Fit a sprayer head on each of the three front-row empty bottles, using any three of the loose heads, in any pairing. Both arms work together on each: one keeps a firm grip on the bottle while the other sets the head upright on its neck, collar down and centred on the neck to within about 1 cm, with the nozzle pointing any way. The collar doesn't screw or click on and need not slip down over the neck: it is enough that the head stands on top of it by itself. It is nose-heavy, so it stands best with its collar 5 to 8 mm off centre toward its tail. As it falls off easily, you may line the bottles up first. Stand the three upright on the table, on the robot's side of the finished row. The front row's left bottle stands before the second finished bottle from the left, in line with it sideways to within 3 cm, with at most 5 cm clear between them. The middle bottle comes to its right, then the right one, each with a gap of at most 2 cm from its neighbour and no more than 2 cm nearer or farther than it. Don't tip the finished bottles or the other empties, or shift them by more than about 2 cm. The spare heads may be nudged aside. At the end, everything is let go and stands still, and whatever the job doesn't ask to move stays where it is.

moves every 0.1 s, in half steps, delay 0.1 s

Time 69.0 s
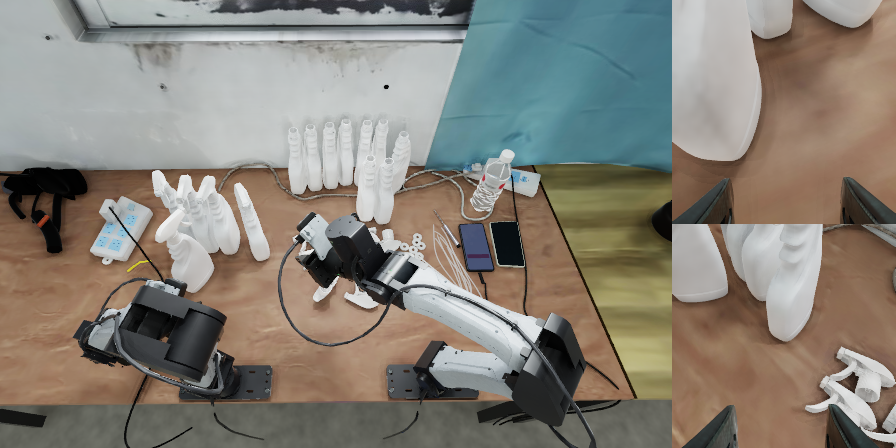C557 R483671342433557548558500581042 L413707329528560575594501465049

R560490506490502488500 L571456525516500487500
R568498505487502484500 L579454533515502483500
R583496508487506480500 L592448541516506485500
R562490506492504487500 L566452533516500485500
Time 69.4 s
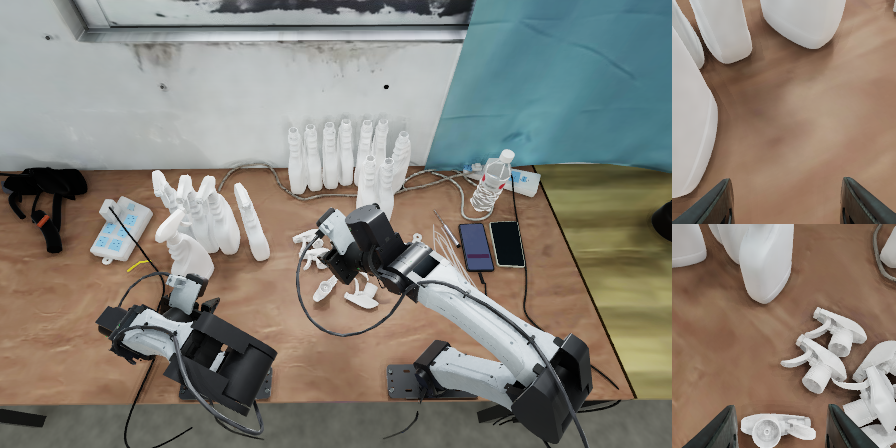C557 R497671343442568545561500579042 L427703331529560575592504462049

R561490502491502485500 L562456532511498482500
R569496503489502484500 L566460533509498480500
R585496508487504480500 L583456537510504486500
R564494506491502485500 L560460531510498486500
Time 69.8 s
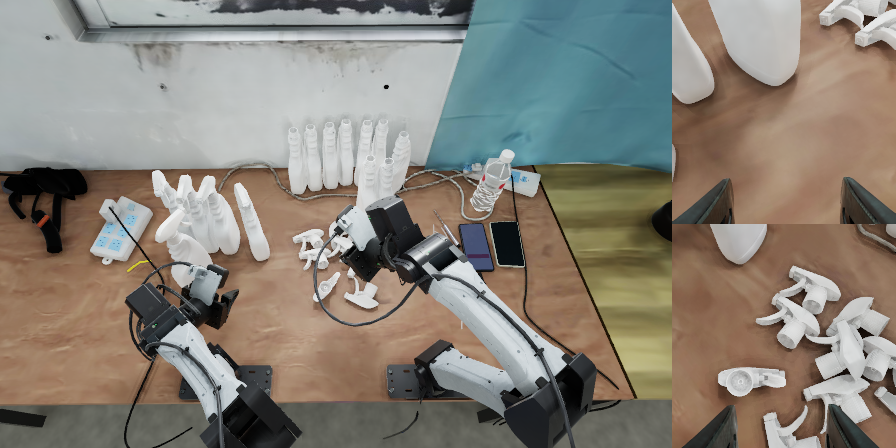C557 R506671343449575543563499577042 L437700334532559574591503459049

R561496502489500486500 L554460534508494485500
R567500501487500484500 L557462535506494485500
R582498507485502480500 L576452540509502490500
R562498506489500486500 L551454536511496490500
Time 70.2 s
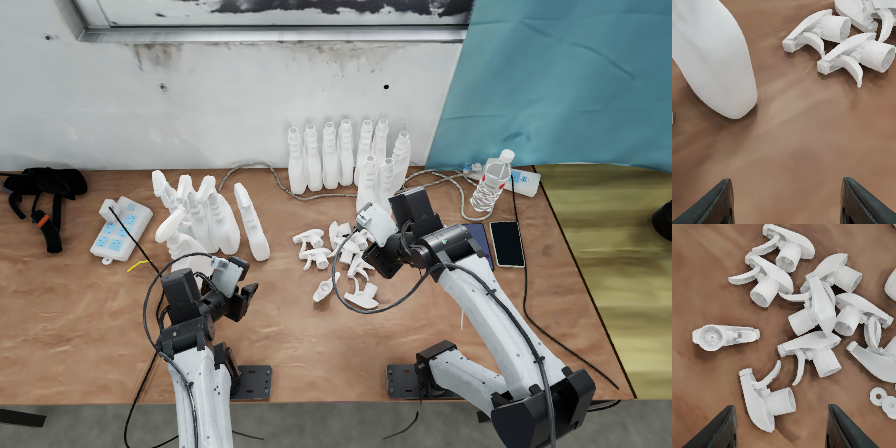C557 R520671343459583539566497575042 L450696337537559572589501454049

R561502502487498484500 L545450541513492492500
R569504501487498482500 L552442546515492491500
R584502506485502480500 L577434548517502493500
R564502508489500484500 L560428545521500490500
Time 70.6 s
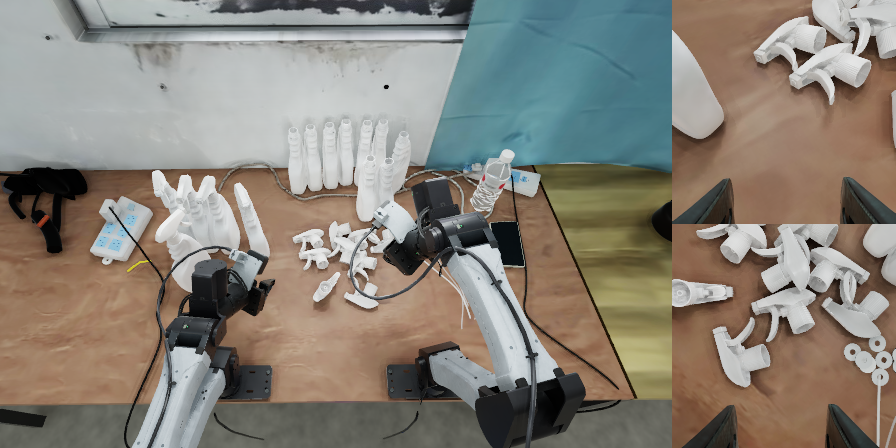C557 R532671343469589534568496573042 L460697339537562569588499453049

R565504503487500484500 L557418551523494490500
R574504504487500480500 L566414554524492488500
R592502507486504476500 L588412552522498488500
R572502508488502480500 L569420547522496486500
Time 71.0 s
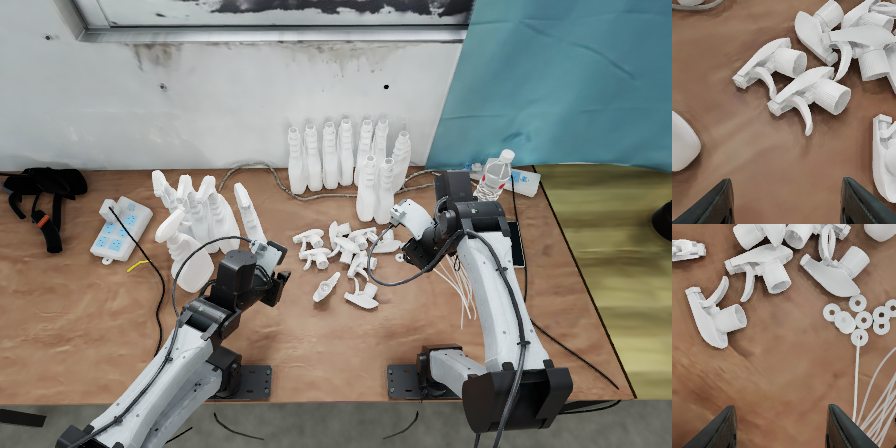C557 R541671342475593528569496573042 L467694343536562569589501454049

R574504504487500480500 L567418550522490484500
R582504505486502478500 L573416551521488482500
R598504506484506474500 L592410554521488482500
R578504505488502480500 L574420544519490483500
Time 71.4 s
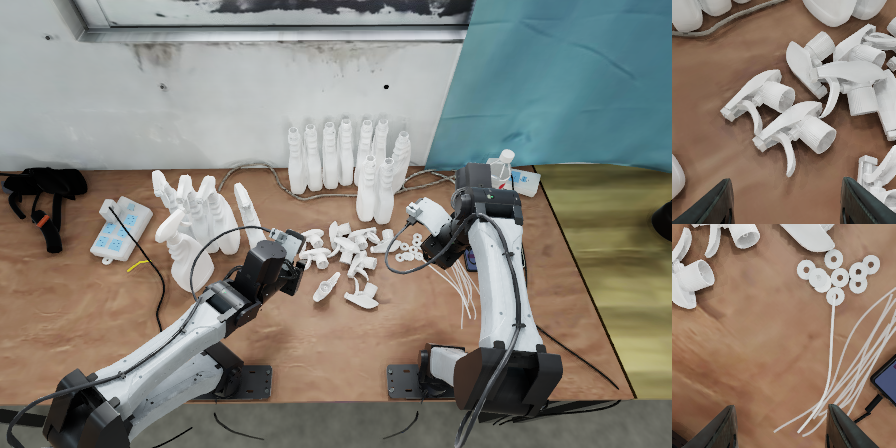C557 R554672343487597521570494571042 L478689349531562572591504458049

R578506503487502480500 L568422545519484483500
R584504502486502478500 L573418547519478483500
R598504504484506474500 L588416552519476483500
R580504505487504480500 L572426541517482481500
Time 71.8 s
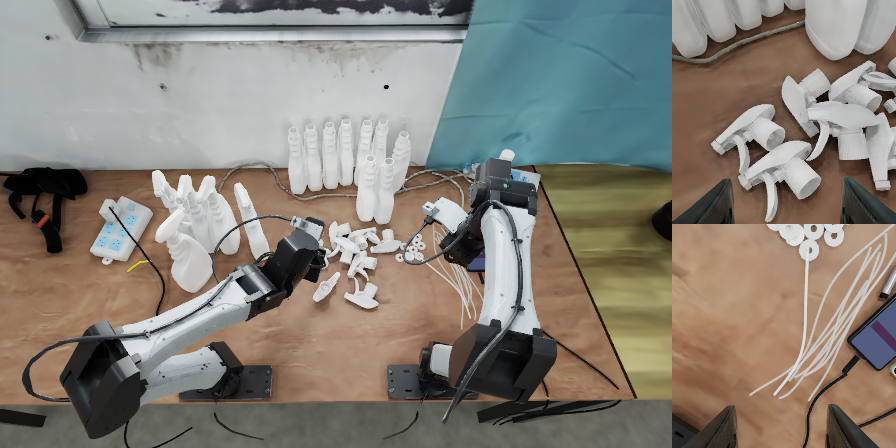C557 R565672343497599515571491570042 L488684355523559577594506467049

R551504504489502486500 L563430540515478481494
R529502501495500493500 L568430541513476484494
R519502503 L585430547512474486500
R517502503 L566446532508482488500
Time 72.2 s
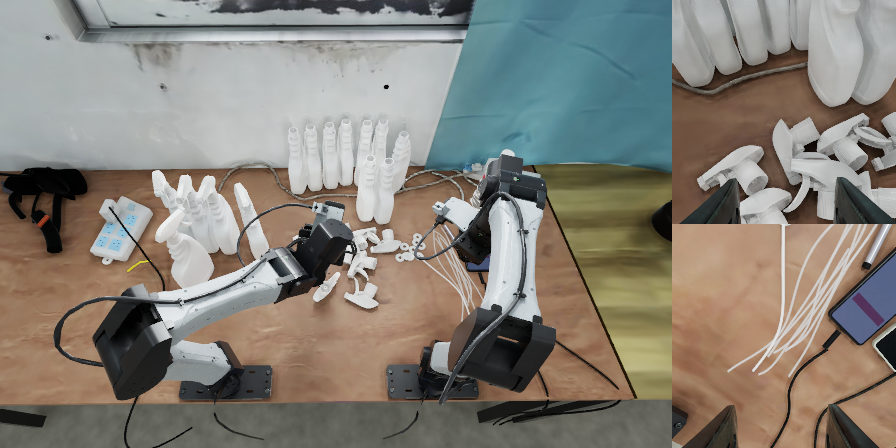C557 R572673343503599512570489571042 L498677362514554583598505480044

R515500504 L557452527506480489500
R515500504 L558454529505478491500
R515500504 L577450536505476493500
R515500506 L563462524503482493500
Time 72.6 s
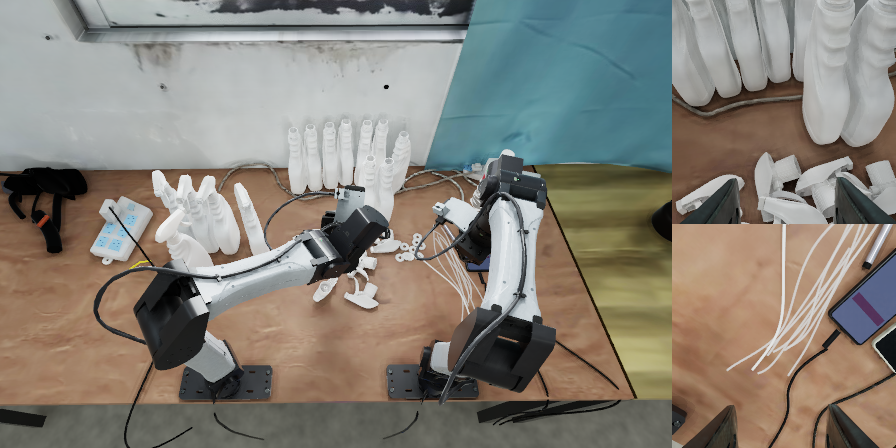C557 R572673343503599512569489571042 L508671369504551586600504493044

R515500506 L554466521503482495500
R513502506 L551468524501480496500
R509504505 L562462532501480496500
R509504505 L553472524499484496500
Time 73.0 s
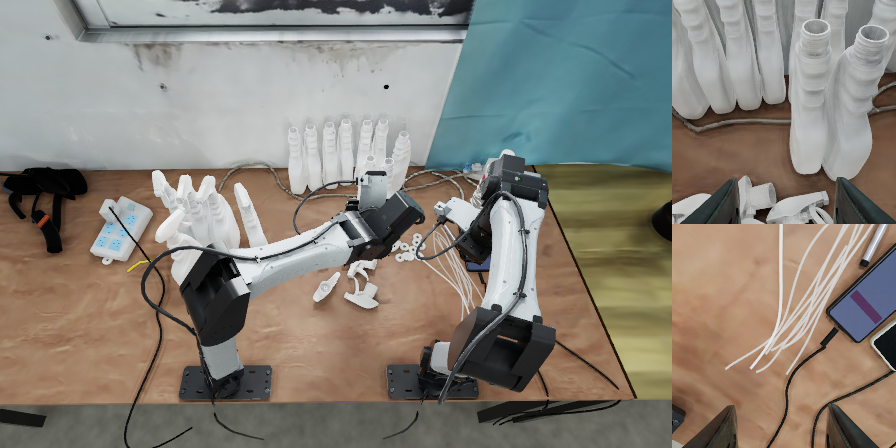C557 R572672343504599512570489571042 L516667374495548587600502504044

R509504505 L528490522498490500500
R509504505 L510500521
R509504505 L506504523
R509502505 L511500527
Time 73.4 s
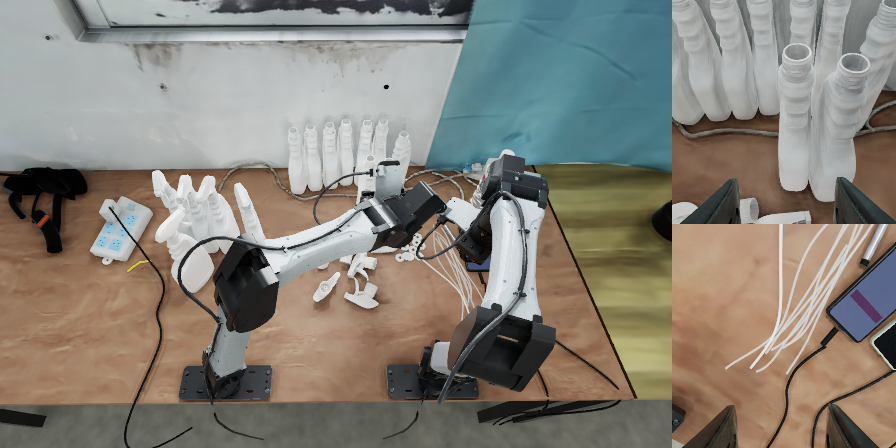C557 R572672343504599512570489571042 L523665378488547587599502512044

R507500505 L513496526
R505498503 L518492523499506496500
R503498504 L522492521499506494500
L526490520499508494500
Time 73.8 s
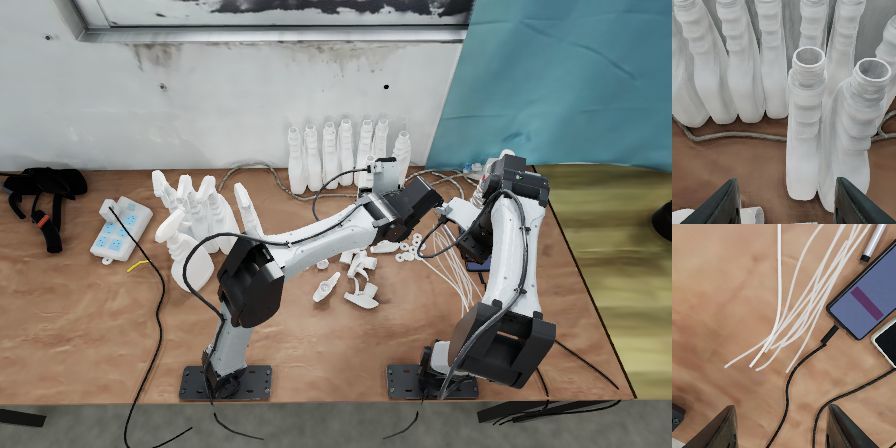C557 R573673344504599510571490570042 L521667382485548587599503516044

L524492522499508494500
L523492518499508494500
L524492512499508494500
L526490508499510494500
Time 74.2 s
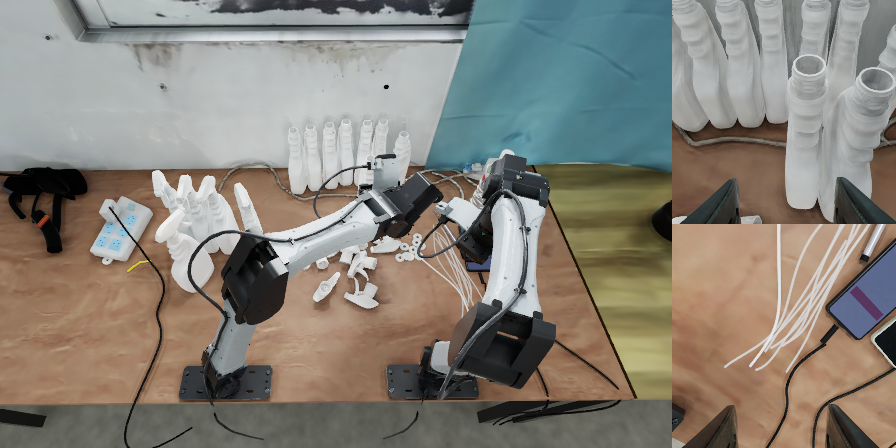C557 R573673344504599510571490570042 L521667385484547587599503517044

L525490504499510494500
L525488504499510494500
L523490504499510494500
L523490504499510494500
L523490502499510494500
L523490502497510494500
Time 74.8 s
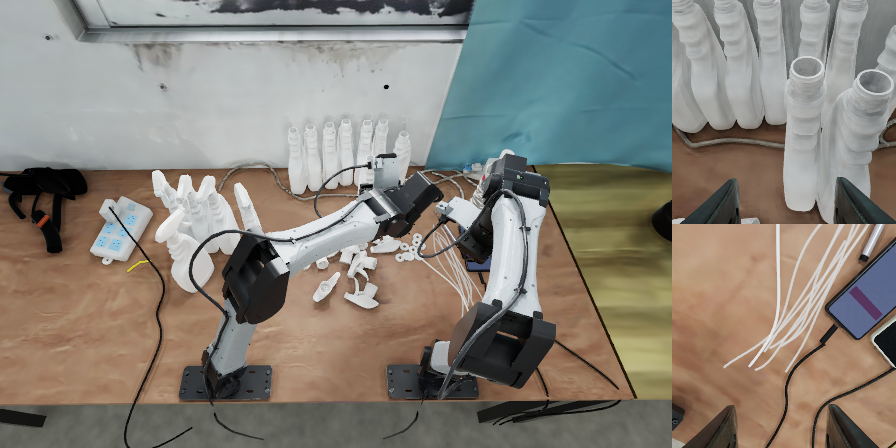C557 R573673344504599511571490570042 L521667385484547587599503517044

L523490502497510494500
L523490502497510494500
L523490502497510494500
L523492502497510494500
L523492502497510494500
L518494501497508496500
L518496501497508496500
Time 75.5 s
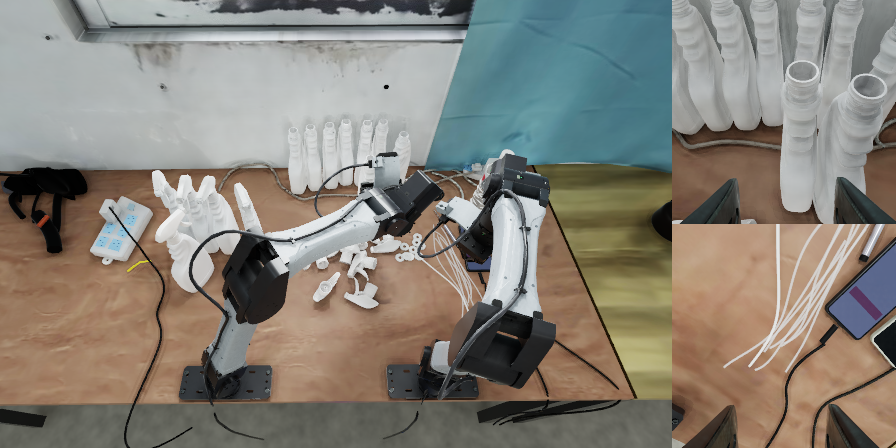C557 R573673344504599511571490570042 L522667386485547587599502516044

L518496501497508496500
L516498501497508496500
L516498501497508496500
L516498501497508496500
L516498501497508496500
L516498501497508496500
L514498502497506496500
L514496502499506496500
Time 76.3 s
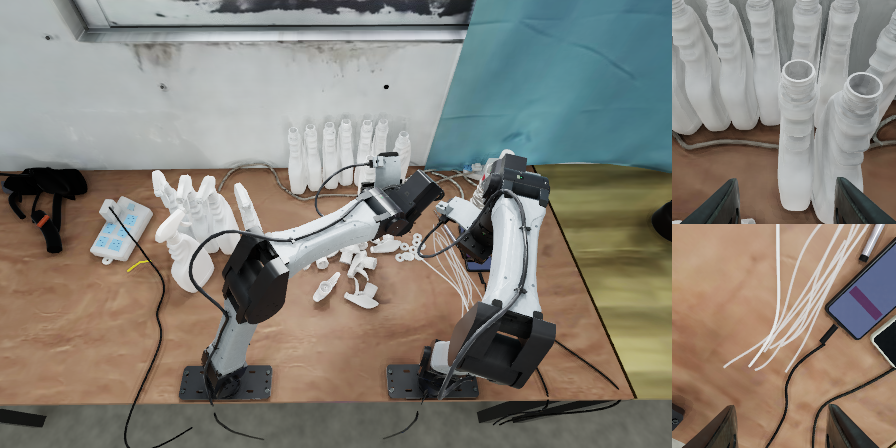C557 R573673344504599511571490570042 L523667386486548587599503515044

L512496502499504496500
L512498502499504496500
L512498500499504496500
L508506525499504496494
L506514550499506496494
L503520568499506496494
L505520576499506496500
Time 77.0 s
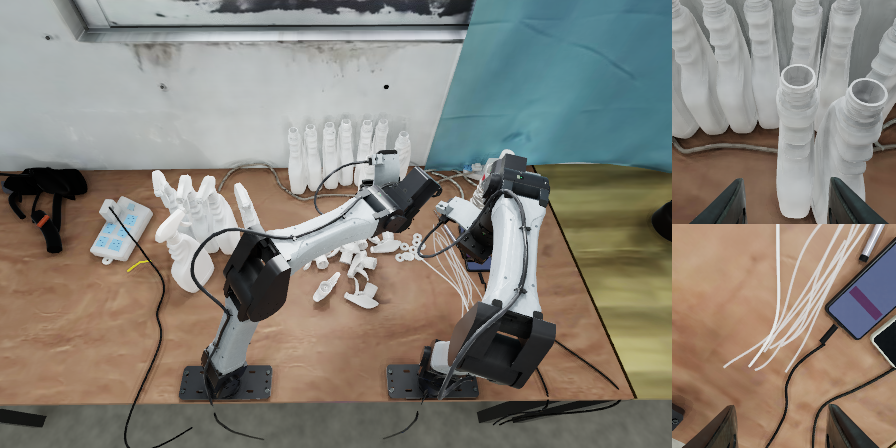C557 R574673344504599511571490570042 L522668390485548587599503515038

L513506551499508494500
L519498543501510494500
L519496539501510494500
L520496535501510494500
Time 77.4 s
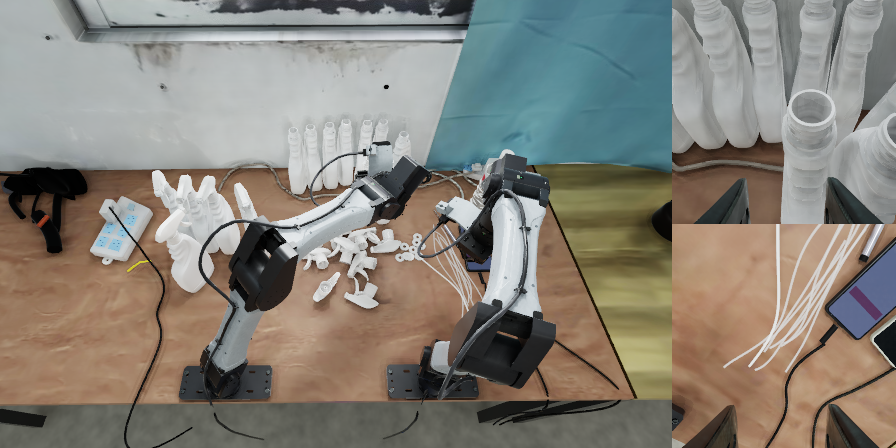C557 R574673344504599511571490570042 L520671398485549586599503515036

L512500536501508496500
L512500533499506496500
L513496530501506496500
L516494522501506496500
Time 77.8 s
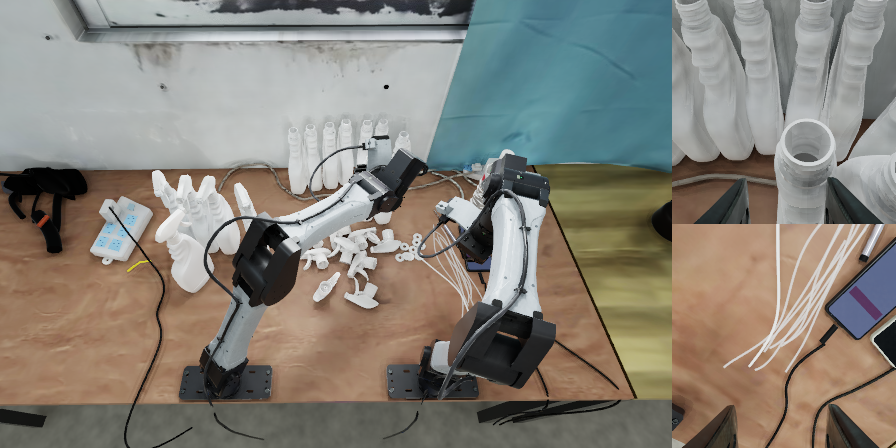C557 R574673344504599511571490570042 L520672404486549586599503515036

L513496518499508496500
L513496518501508496500
L512496520501506496500
L512496522501506496500
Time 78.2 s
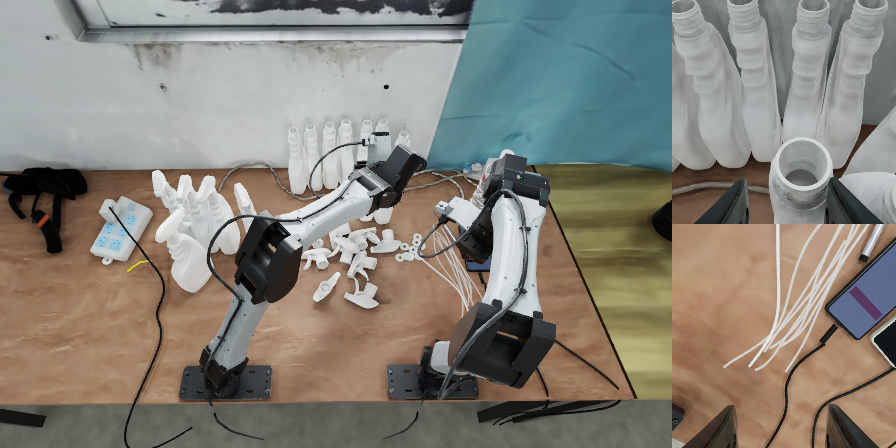C557 R574673344504599511571490570042 L520672406487548586599502514036

L512498524501506496500
L513496516499506496500
L514494510501506496500
L515494506501506496500
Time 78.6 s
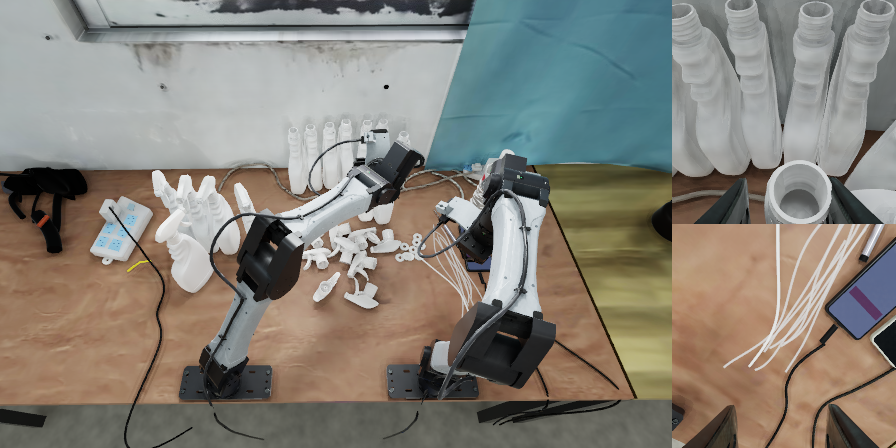C557 R574673344504599511571490570042 L520672409487548586599502514036

L513496504499506496500
L513496504499506496500
L513496504499506496500
L513496504499506496500
L513496504
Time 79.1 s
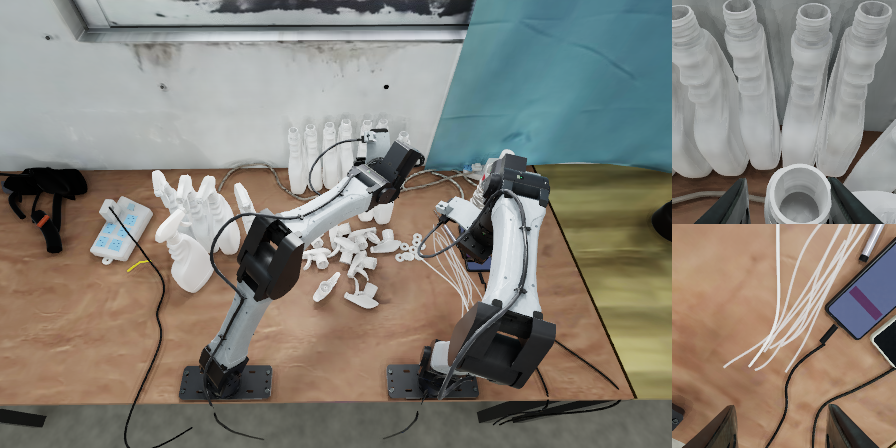C557 R574673344504599511571490570042 L520672409487549586599502514036

L511496504
L511496504
L511496504
L511496504
L511496504
L511496502
L509498503
L504500501
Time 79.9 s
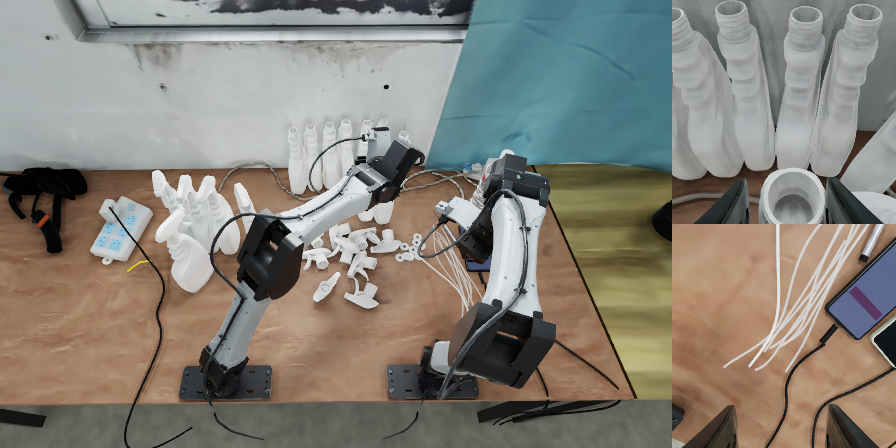C557 R574673344504599511571490570042 L521672409489549587599501512036

hold
hold
hold
L502500500502500500465
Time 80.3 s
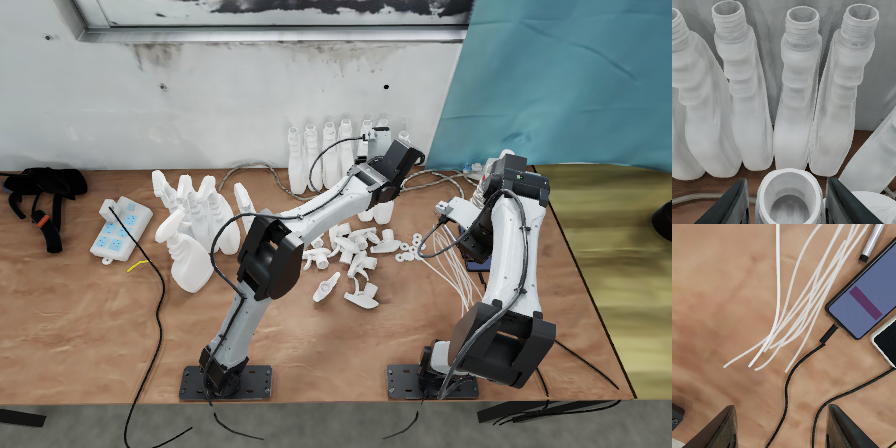C557 R574673344504599511571490570042 L521672409490549586599501511036

L502500500502500500465
L502500500502500500481
L502500500502500500481
L500502500502498500481
L497472496
L495442493
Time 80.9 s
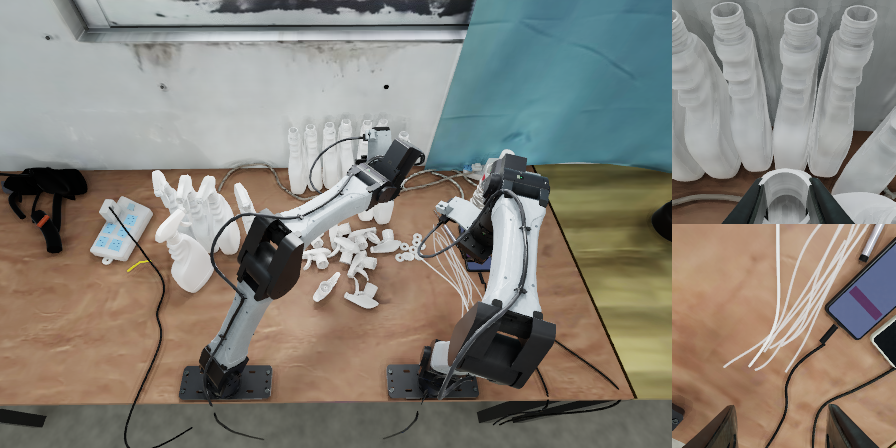C557 R574673344504599511571490570042 L521672410490549587599501511020

L492438491
L480432477500502500490
L465440461496504503490
L458434454497506505490
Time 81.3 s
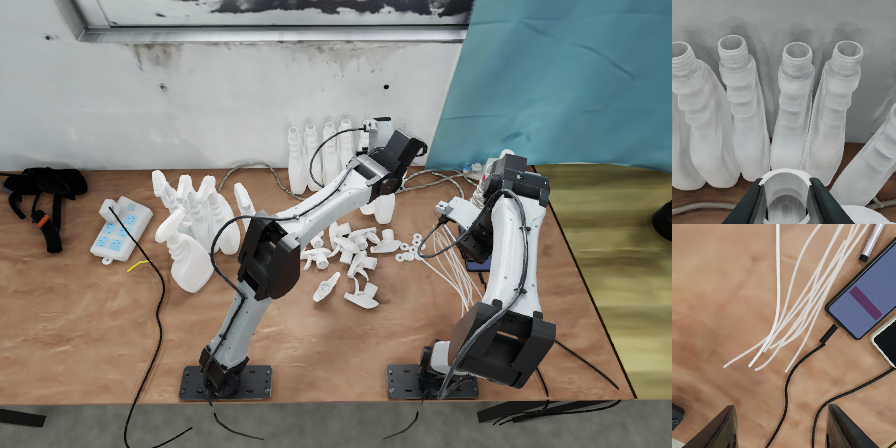C557 R574673344504599511571490570042 L521665409491548587599500511020

L447422440500510500490
L439424429504512497490
L436436423502514500490
L459448448506510497490
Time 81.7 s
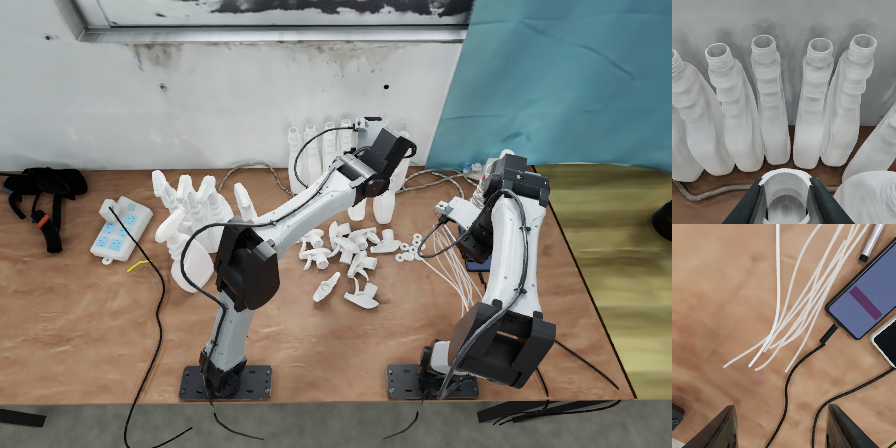C557 R574673344504599511571490570042 L515659402493550586600503507020

L465458449507510495490
L461474440505512495490
L451484423503514495490
L466470441505510493490
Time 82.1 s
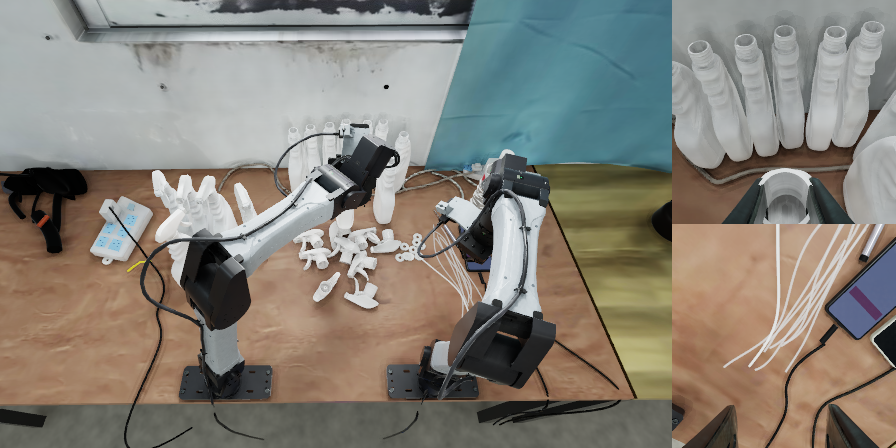C557 R574673344504599511571490570042 L508656393497551586600504502020

L468460442509510490490
L467468439509512492490
L455486422503514495490
L467482439505512495490
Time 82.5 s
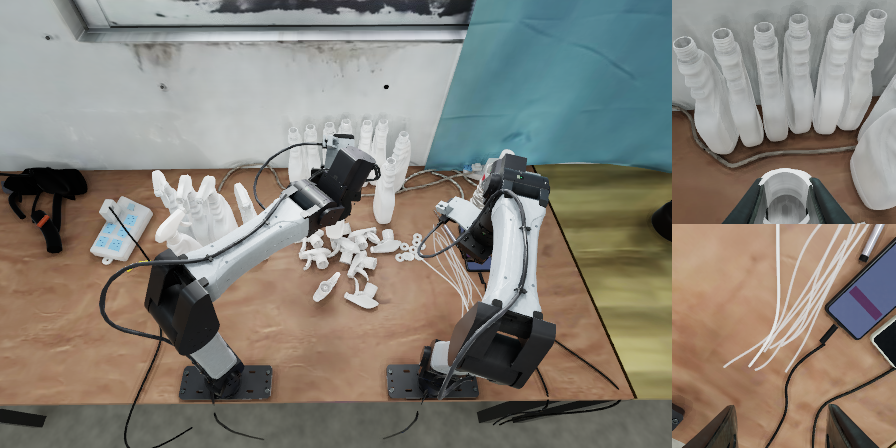C557 R574673344504599511571490570042 L499654383502551586600503496020

L470476440507512493490
L469484434505514495490
L459492422504514497490
L469486438504512497490
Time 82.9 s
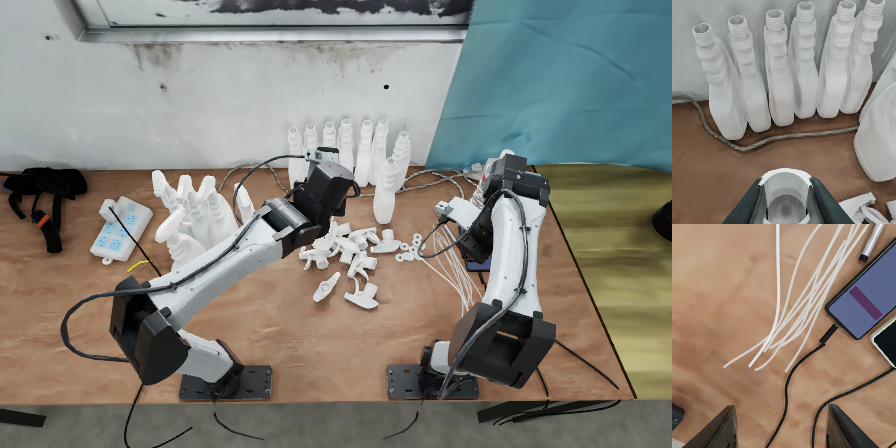C557 R574673344504599511571490570042 L493653373507550586600502491020

L465490439504512497490
L457502436500514500490
L445514426498518502490
L458506442498514500490
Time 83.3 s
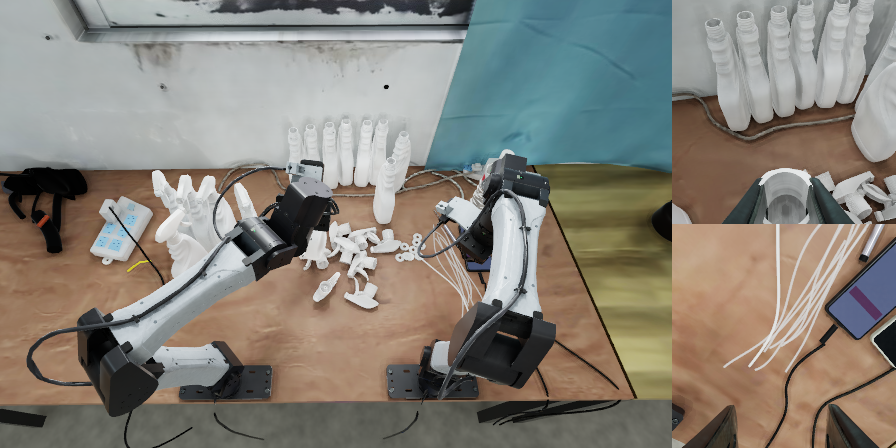C557 R574673344504599511571490570042 L487651366512548587599500487020

R474510504495496497500 L453506449500516500490
R449522511493490493500 L445518452498518502490
R429532514488488492500 L430530445497522505490
R448530507491494493500 L452518453498520502490
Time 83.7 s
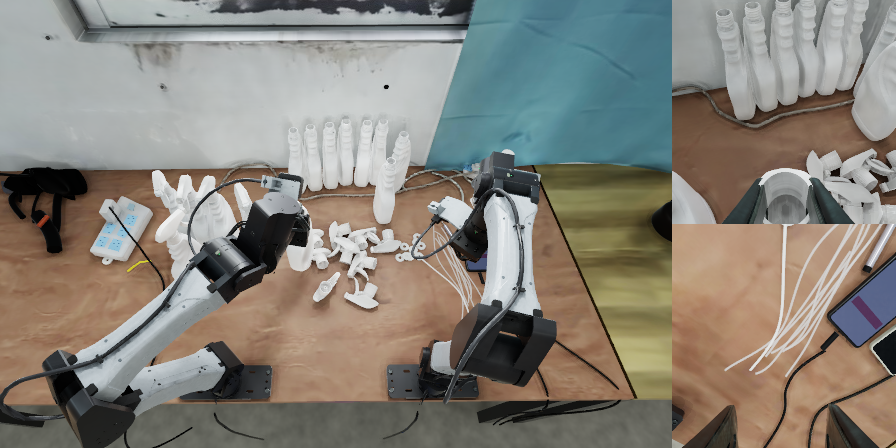C557 R568674345505599509566489574042 L477651357518547586598499480020

R455534508490498491500 L457516459498522500490
R449534509490498489500 L453526463496524503490
R431540514488494490500 L437536460494526503490
R425544515488494490500 L435534460494526503490
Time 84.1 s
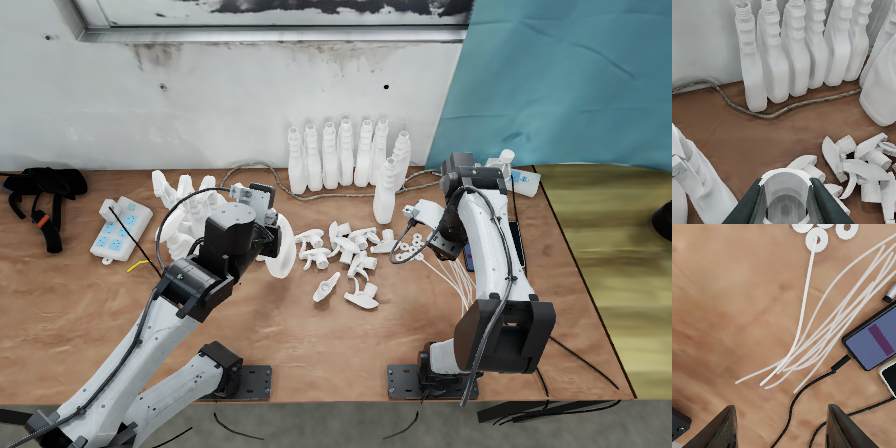C557 R559678347509600505560491579042 L465652353522547586597499476020

R427546514488496488500 L445526463498530500490
R431542512490496488500 L458526468498532500490
R431542512490494488500 L467534475496534501490
R429538514492494487500 L472528480498534498490
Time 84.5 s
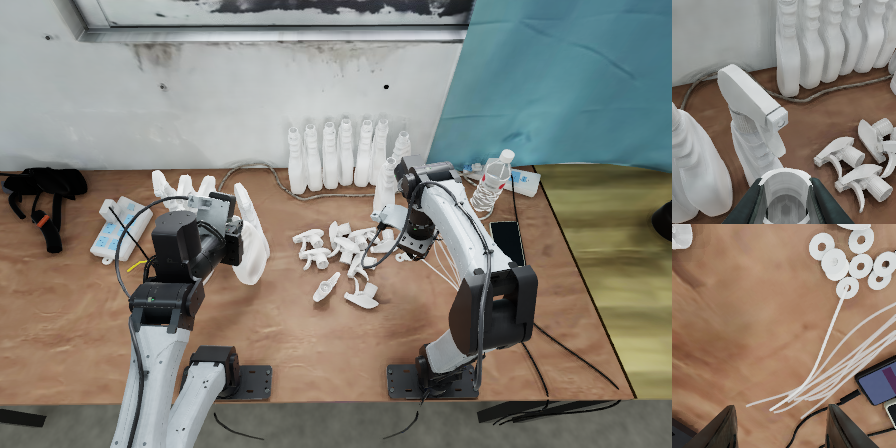C557 R545684350513599499553494585042 L448655350521548586597500476020

R430532518494494489500 L473522486502532498490
R427530522494494489500 L472522490501530496490
R427530522494494489500 L470516493504530497490
R428530518494492489500 L470510493506526497490
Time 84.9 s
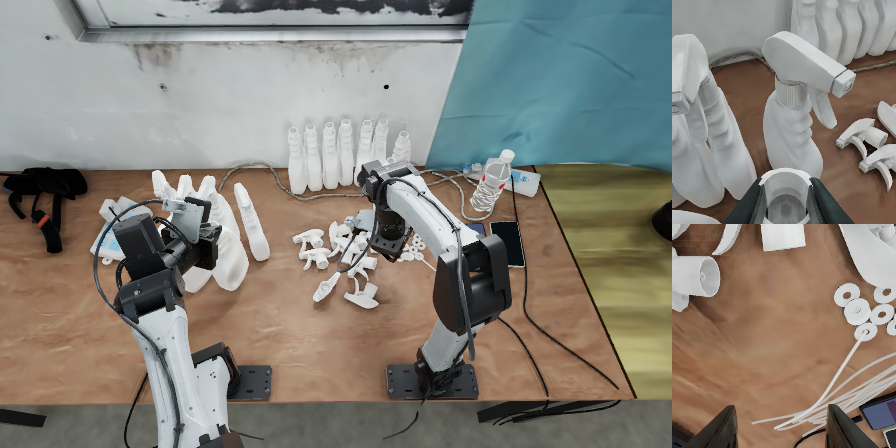C557 R533691353519598494546497589042 L436659349523550583596499473020

R437538513492492489500 L477508496510524498490
R449540511492494489500 L485502496512524500490
R459540511494496489500 L491502495512520500490
R471530509497498492500 L501498496510518500490
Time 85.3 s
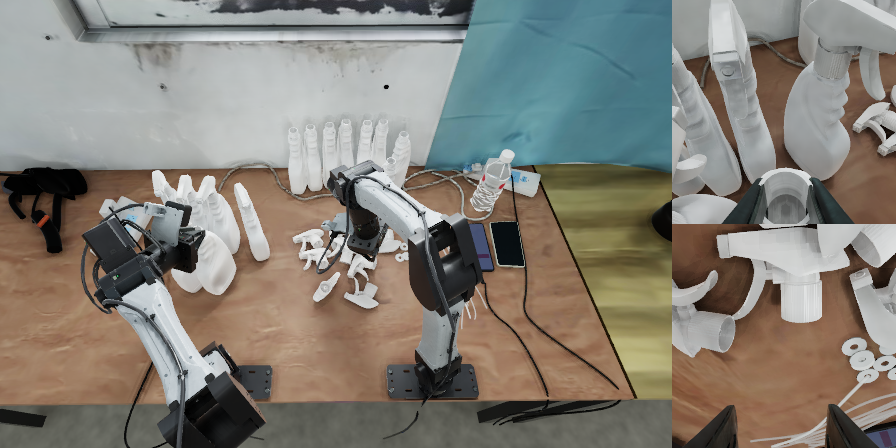C557 R523696355523597491540499591042 L427664350527552581595497470020

R485528507 L512496496510516500490
R497526507 L520498497510514498490
R501528506 L520500497510510496490
R504532501 L517506495507508495490
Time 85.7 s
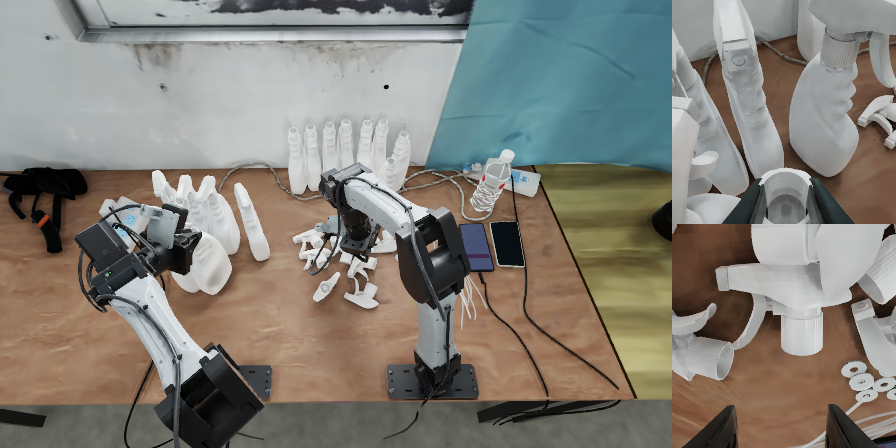C557 R519701357525597491539499592042 L425666350530551581594500466020

R508532497497500494500 L515510495505506495490
R507532495497500494500 L515508495505506495490
R510530496497500494500 L516508497507506495490
R510530496497500494500 L516510497507506495490
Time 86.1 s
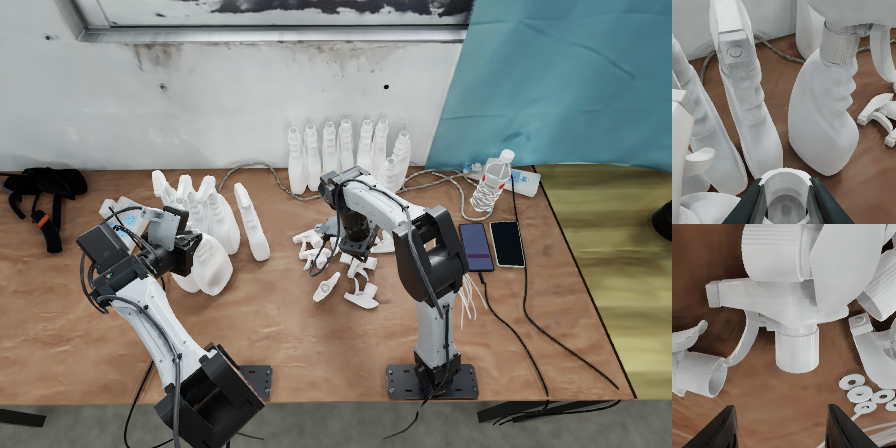C557 R519704358524597492539498592042 L425668350530551581594499465020

R509526494495500495500 L516506497505506495490
R509520494495500495500 L516500497506506497490
R511516492495500495500 L516496497508506497490
R511514490495500495500 L516496497506506497490
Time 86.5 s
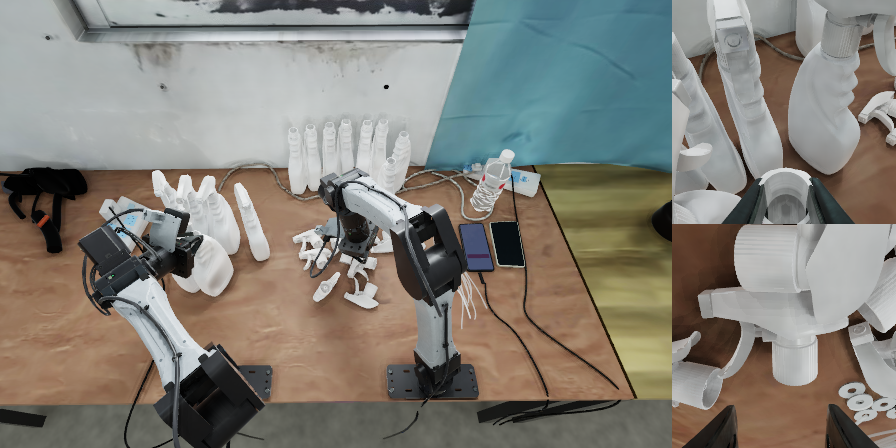C557 R519706359525597492539498592042 L425669350531551581594499465020

R511512490495500495500 L516496497505506495490
R511512490495500495500 L517498495505506495490
R511512490495500495500 L517498495505506495490
R511512490495500495500 L517498495505506495490
R511512490495500495500 L517498495505506495490
R511512490495500495500 L517498495505506495490
R509510490495500495500 L516496497505504495490
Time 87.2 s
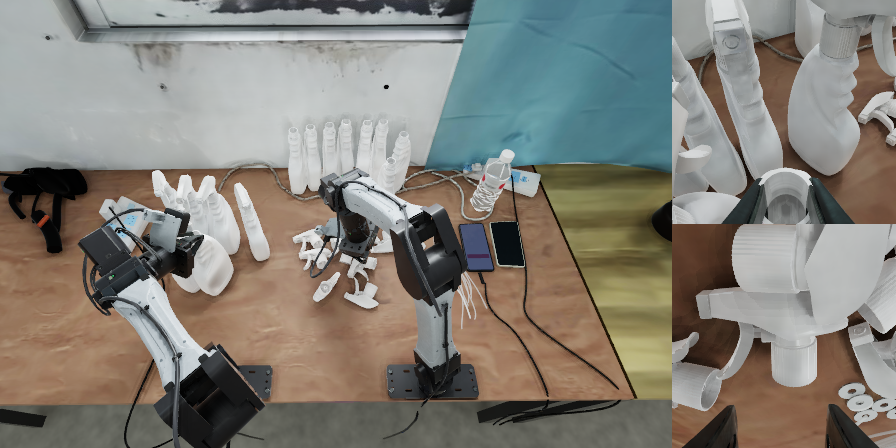C557 R519706359525596491539498592042 L425669350531550581593499464020

R507508493 L510496498
R503502495 L506496499
R503500495
hold
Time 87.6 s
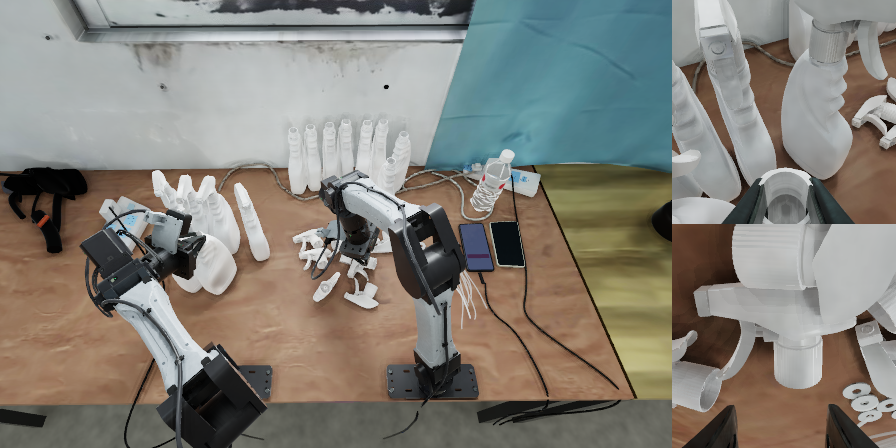C557 R520707358526596490539499592042 L426669350533548581593499463020

hold
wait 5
R501510504498500502500 L496504503
R502522510497500505500 L494506503
R502534514497500507500 L492508503
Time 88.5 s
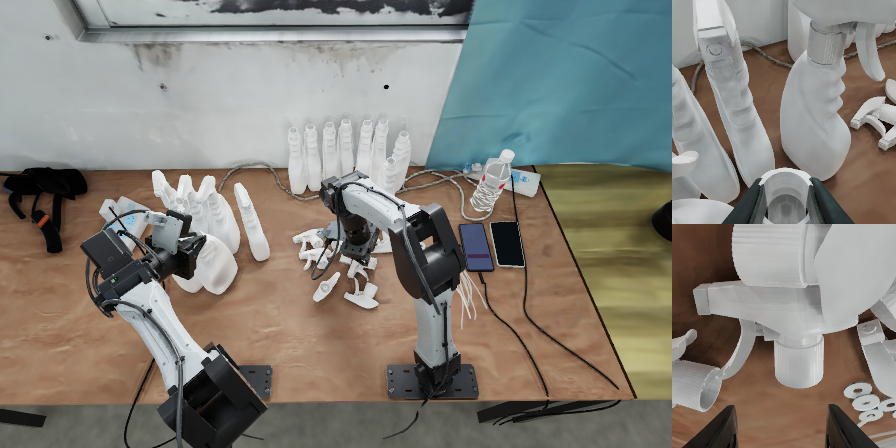C557 R520708358527596489539499592042 L427669350533547582593499463020

R499542518495500509500 L490510504
R497542517498500511500 L490510504
R492538515498498511500 L490510504
R491526510500498510500 L492506503
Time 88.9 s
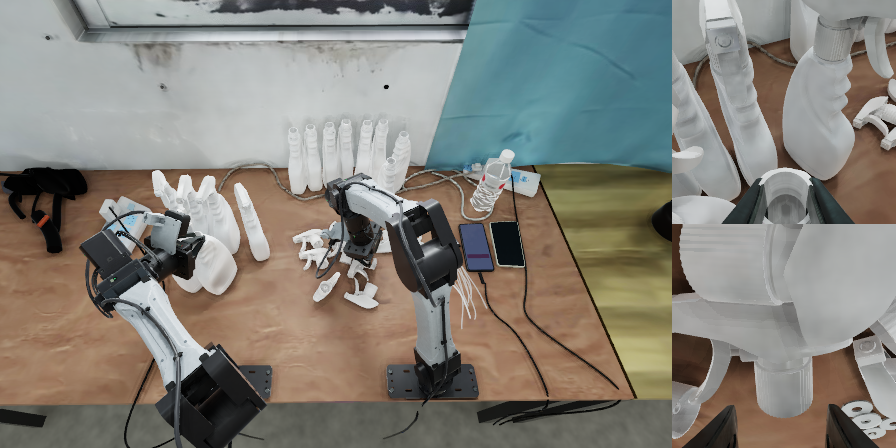C557 R523713360526596487540501591042 L425670350533547582593498463020

R489524508499498508500 L492506503
R491522506501498508500 L494506503
R492524503499498508500 L494508503
R494524501499500506500 L496508501
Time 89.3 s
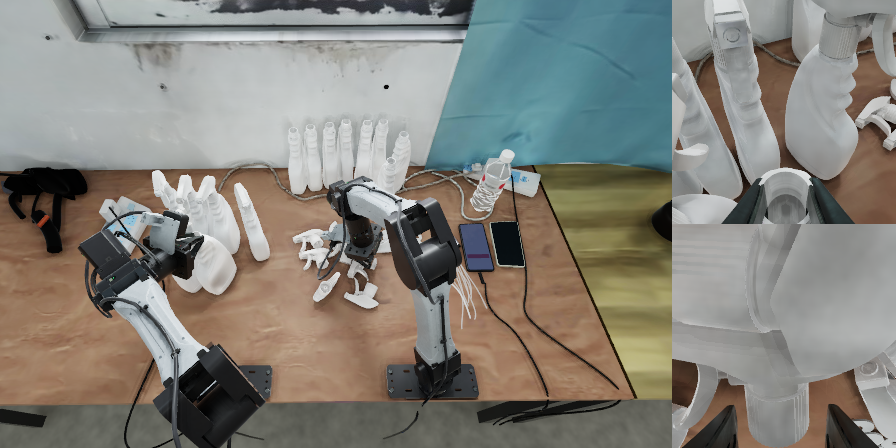C557 R523716361525596487540502592042 L425670351533547582593497464020

R494524503501500506500 L496508501
R492524503501500506500 L496508501
R492520503 L498506502
R491512506501500506500 L498506502
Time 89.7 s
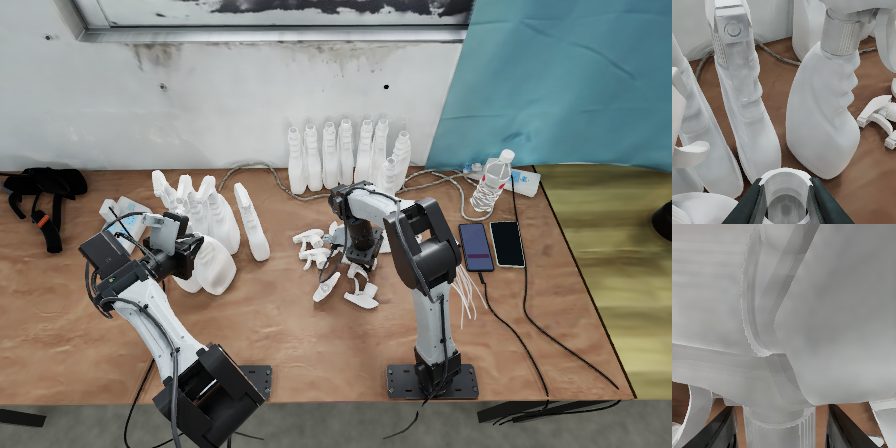C557 R523719360525596487540502592042 L424671351533547582593498464020

R491508506 L498504500
R492506503 L498504500
R492506503 L498504500
R492506501 L498504500
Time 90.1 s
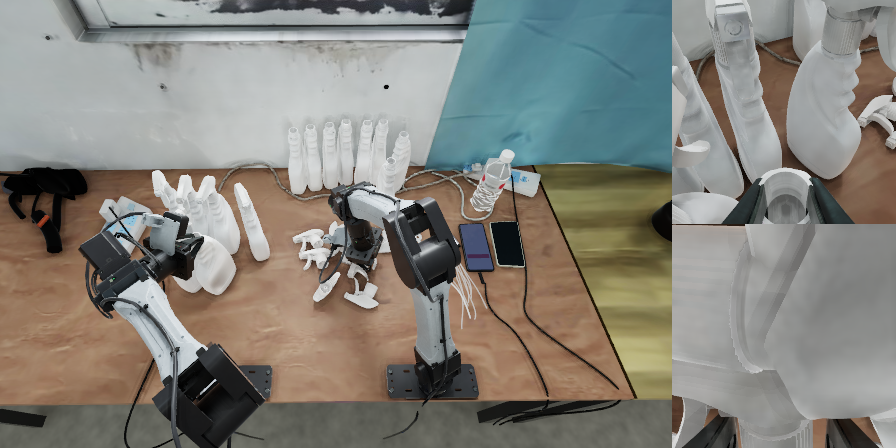C557 R523720360524596487540502592042 L424671351533547582593498464020

R492504501 L498504500
R492504501 L498504500
R492504501
R492504501
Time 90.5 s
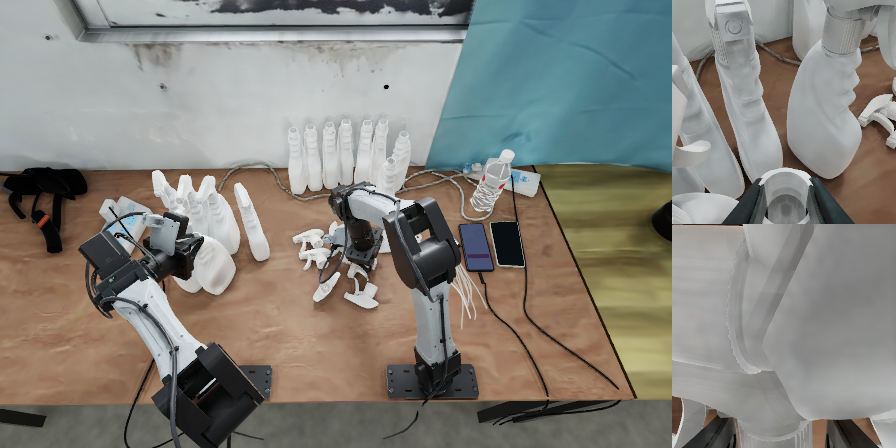C557 R523720360524596487540502592042 L424671351533547582593498463020

R492504501
R494504501
R496504501
hold
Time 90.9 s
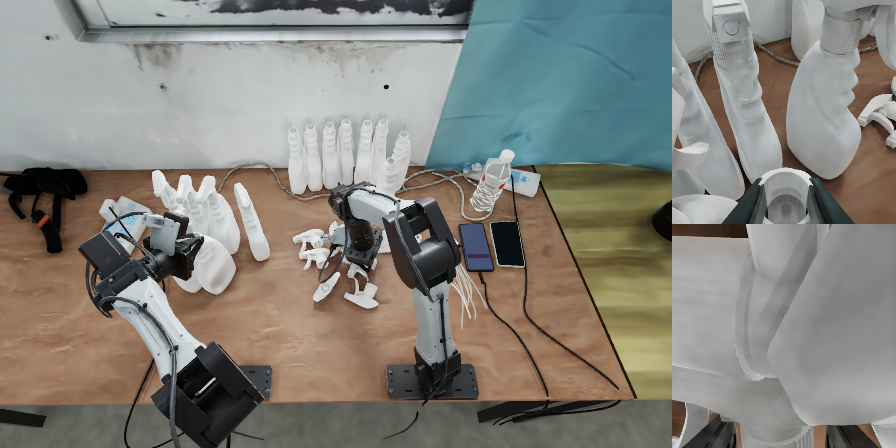C557 R523720360523596487540503592042 L424671351534547582593499462020

hold
hold
R500502500498498500460
R500500500500500500460
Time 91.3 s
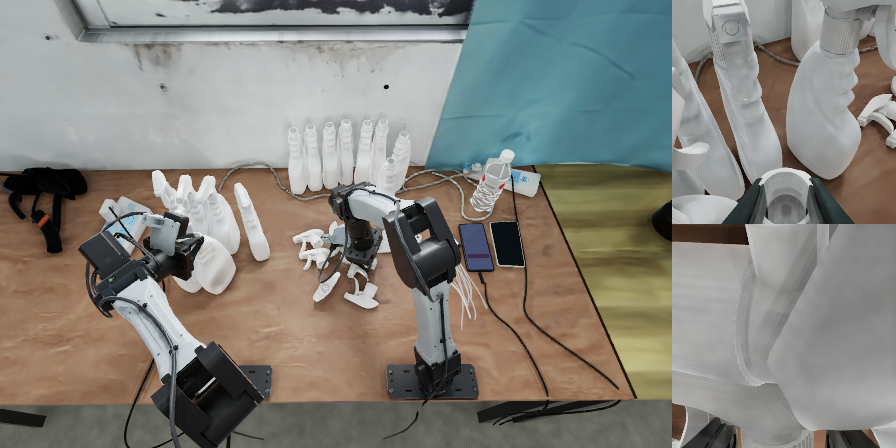C557 R522721360522597487540503592036 L424671351534547582593499462020

R500500500500500500471
R500500500500500500471
R500500500500500500471
R500470500 L498500500498500500514
R500440500 L498500500498500500505
R500424500
